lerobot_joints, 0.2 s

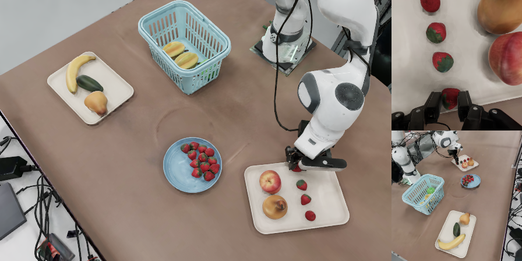R joints 39 17 8 -138 -15 160 15, 357 386 37, 12 6 -99, 71 -70 4, 22. Camera 839 410 966, -31 -34 -89, -74 67 0
{"j1.pos": 38.5, "j2.pos": 16.6, "j3.pos": 7.6, "j4.pos": -138.3, "j5.pos": -15.4, "j6.pos": 160.4, "j7.pos": 15.2, "grip.pos": 36}

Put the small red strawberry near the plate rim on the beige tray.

{"j1.pos": 39.2, "j2.pos": 17.6, "j3.pos": 6.9, "j4.pos": -137.4, "j5.pos": -15.4, "j6.pos": 161.1, "j7.pos": 15.3, "grip.pos": 1}
